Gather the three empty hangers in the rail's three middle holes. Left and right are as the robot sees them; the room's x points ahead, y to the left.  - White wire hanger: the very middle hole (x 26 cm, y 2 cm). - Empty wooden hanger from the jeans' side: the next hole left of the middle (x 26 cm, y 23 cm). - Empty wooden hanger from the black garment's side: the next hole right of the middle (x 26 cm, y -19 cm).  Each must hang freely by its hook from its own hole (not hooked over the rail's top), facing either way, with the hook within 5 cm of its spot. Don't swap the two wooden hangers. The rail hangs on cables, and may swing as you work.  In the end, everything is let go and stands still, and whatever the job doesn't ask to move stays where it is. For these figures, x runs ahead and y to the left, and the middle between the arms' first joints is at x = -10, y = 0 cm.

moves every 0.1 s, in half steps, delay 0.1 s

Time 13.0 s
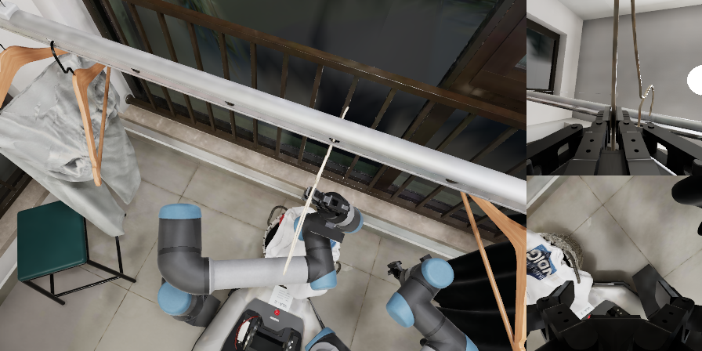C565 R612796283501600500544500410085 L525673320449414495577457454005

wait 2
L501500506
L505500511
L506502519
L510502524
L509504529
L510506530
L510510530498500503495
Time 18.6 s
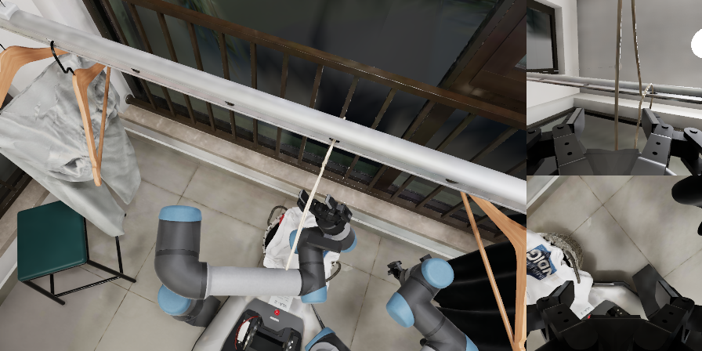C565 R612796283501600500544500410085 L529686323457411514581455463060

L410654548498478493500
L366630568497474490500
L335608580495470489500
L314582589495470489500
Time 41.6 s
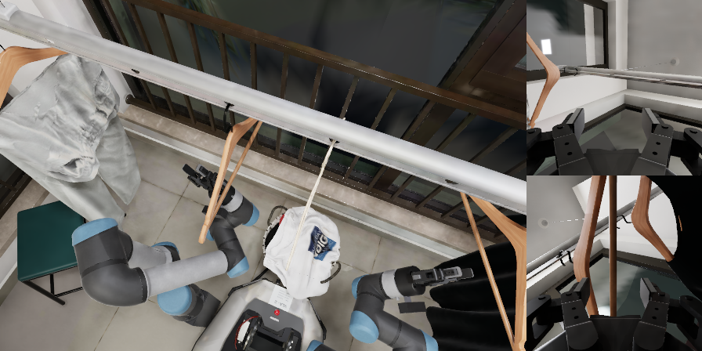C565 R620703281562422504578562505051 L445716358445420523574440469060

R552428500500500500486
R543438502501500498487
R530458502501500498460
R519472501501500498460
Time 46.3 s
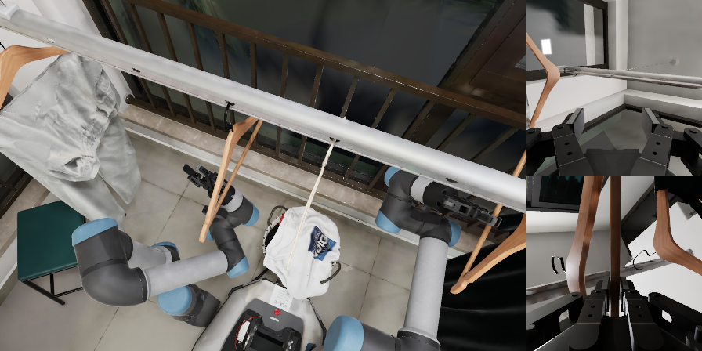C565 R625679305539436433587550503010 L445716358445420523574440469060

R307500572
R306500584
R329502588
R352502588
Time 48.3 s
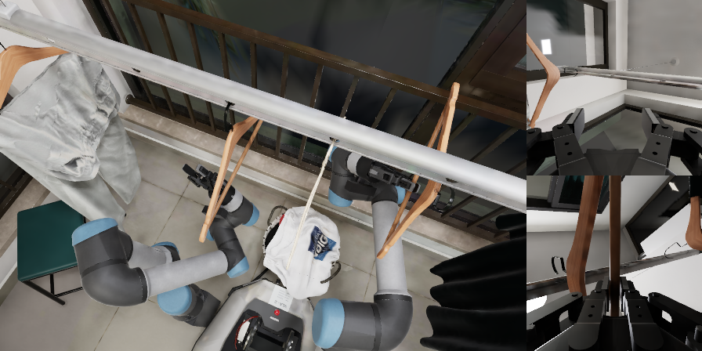C565 R586679325539436433587550503010 L445716358445420523574440469060

R511512523496502502490
R510518517493502502490
R502530497484500508490
R495540476475500511490
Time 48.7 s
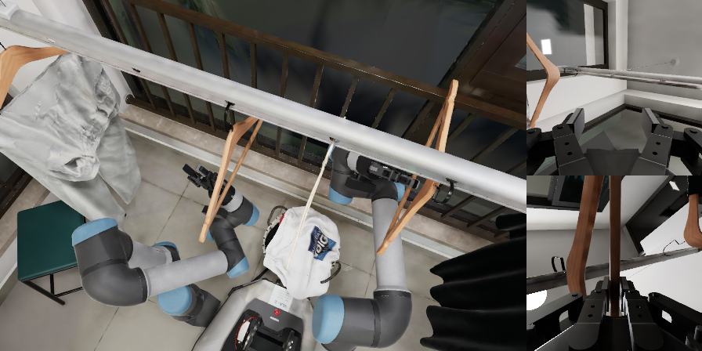C565 R587680328539436434587550502010 L445716358445420523574440469060

R485546452464500516490
R477548434459500519490
R470544419453500520490
R467542409452500522490
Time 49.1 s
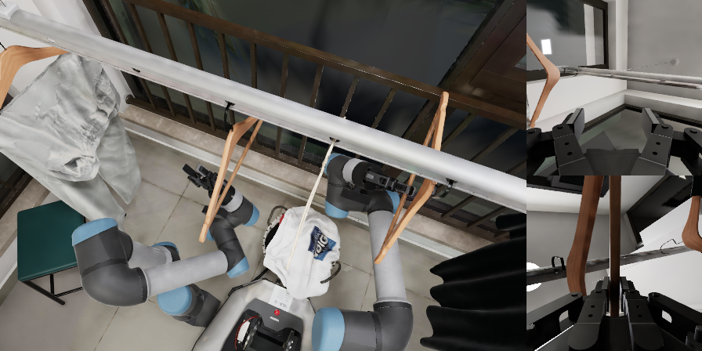C565 R585685325543430443583555495010 L445716358445420523574440469060

R463536404449500522490
R463532401449500522490
R463524401449500522490
R463520401452500522490
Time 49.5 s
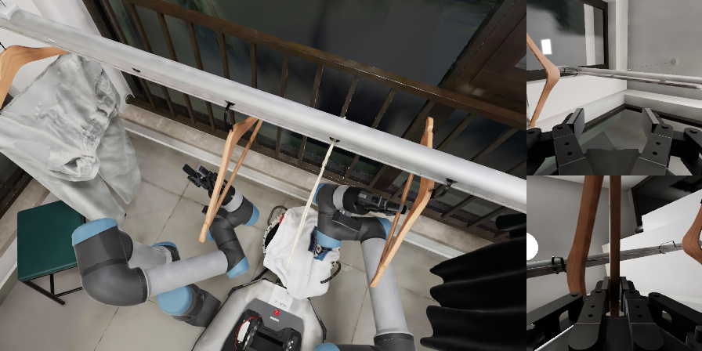C565 R581690314549423459578560482010 L445716358445420523574440469060

R470514416460500518490
R475510432469500515490
R484506454480500510490
R492504470488500506490
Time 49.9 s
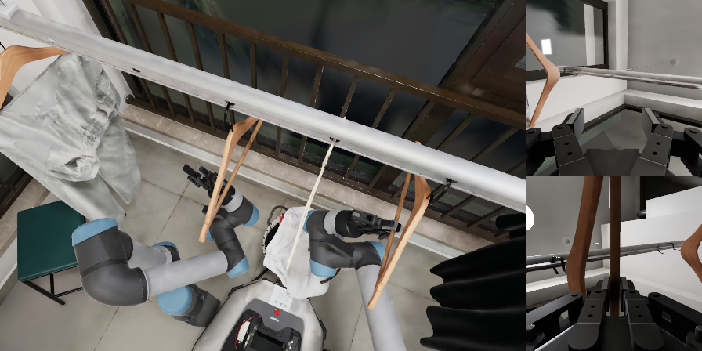C565 R577692304555421473573562471010 L445716358445420523574440469060

R496502482493500502490
R498502489
R500500493
R500500493
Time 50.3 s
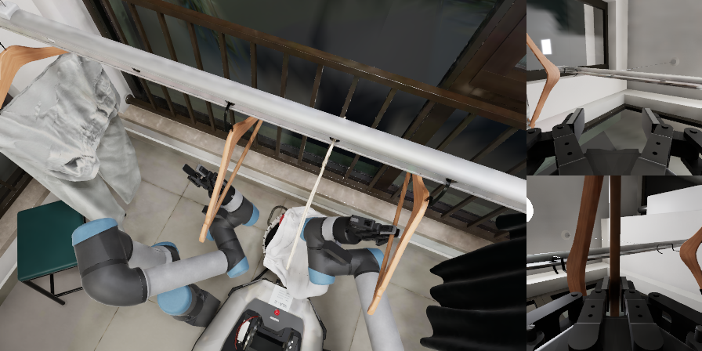C565 R576692302557421476572562469010 L445716358445420523574440469060

R500500493
R500500493
R502500494
R502498494
R501498496
R501498496
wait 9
R500502500500500500530
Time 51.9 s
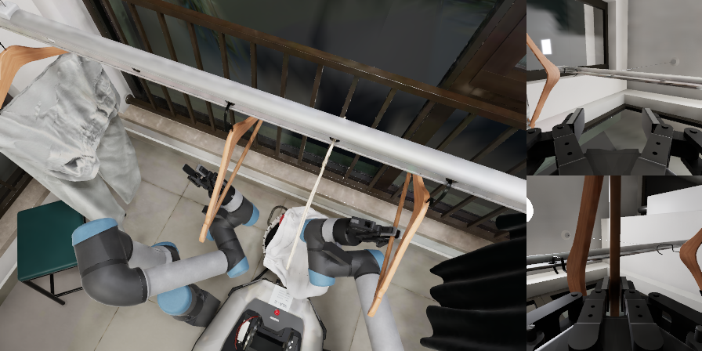C565 R576692301557421476572562469010 L445716358445420523574440469060

R500502500500500500530
R500500500500500500530
R500500500500500500530
R500500500500500500519
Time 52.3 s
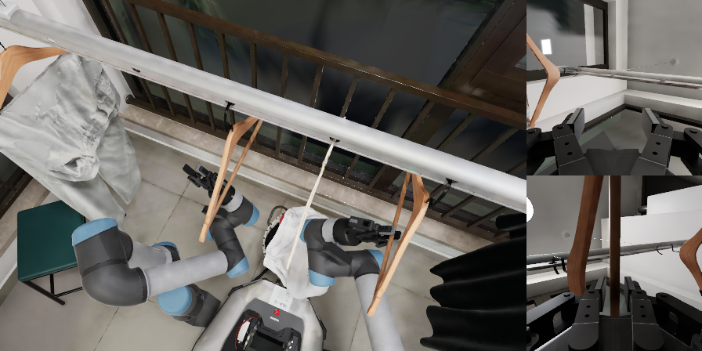C565 R576692301557421476572562469029 L445716358445420523574440469060

hold
hold
hold
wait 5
R495506504500500500520
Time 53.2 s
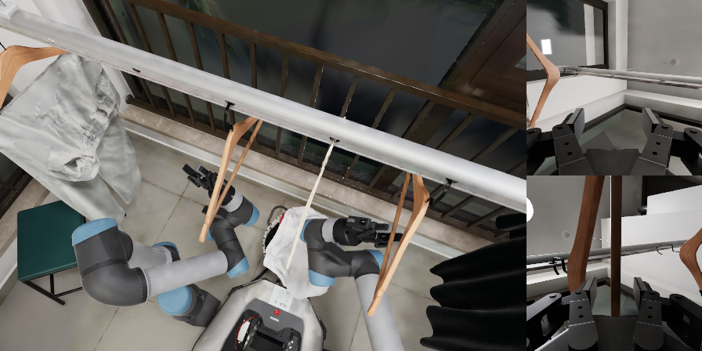C565 R576692301557421476572562469040 L445716358445420523574440469060

R491514506500500500520
R477534511500500500520
R467554515500500500520
R455584521500500500506
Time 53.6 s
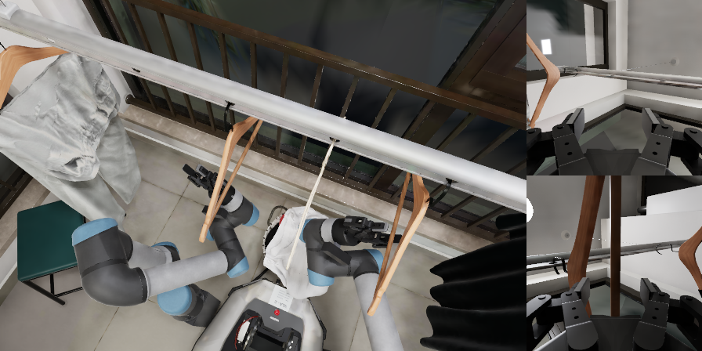C565 R575694302557421476572562469057 L445716358445420523574440469060

R447608526
R451614523
R456616520
R468596514
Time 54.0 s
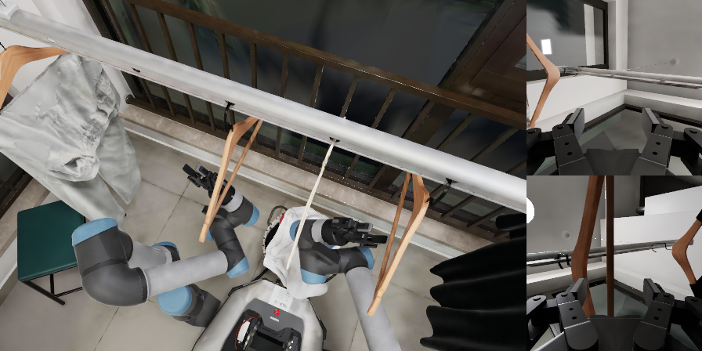C565 R570705304557421476572562469060 L445716358445420523574440469060

R477576511
R485550507
R491530506
R495518504
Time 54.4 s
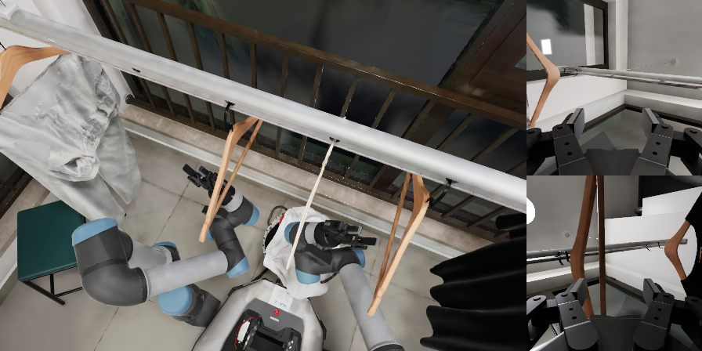C565 R567714305557421476572562469060 L445716358445420523574440469060

R496510502
R498506503
R498504503
R498504503
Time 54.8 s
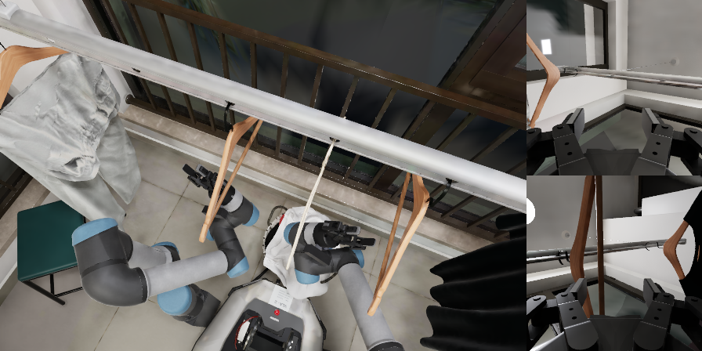C565 R567715305557421476572562469060 L445716358445420523574440469060

R498504503
R498502503
R498502503
R498502503
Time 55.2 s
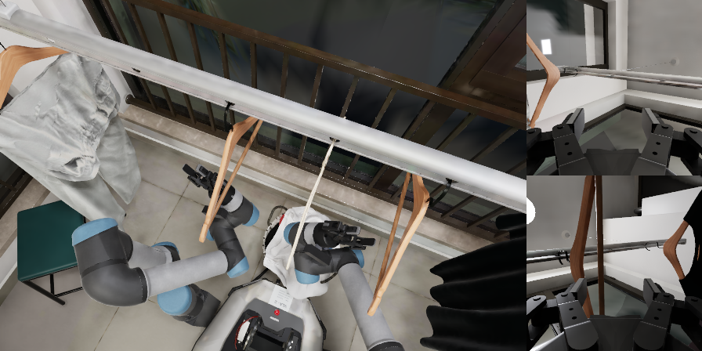C565 R567715305557421476572562469060 L445716358445420523574440469060

R498502503
R498502503
hold
hold
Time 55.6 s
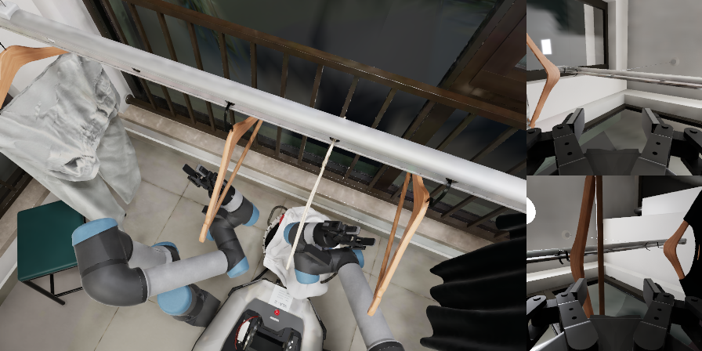C565 R566716306557421476572562469060 L445716358445420523574440469060

hold
hold
hold
hold
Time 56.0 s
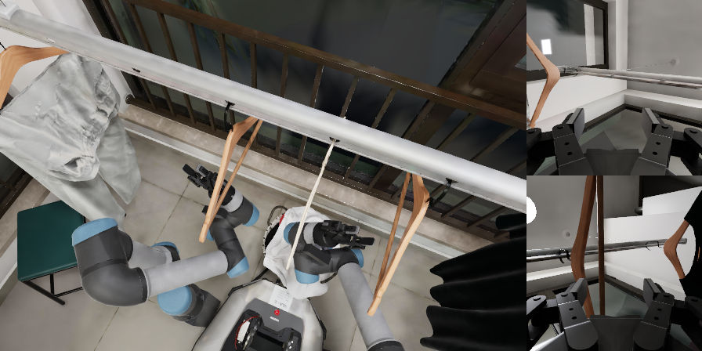C565 R566716306557421476572562469060 L445716358445420523574440469060

done
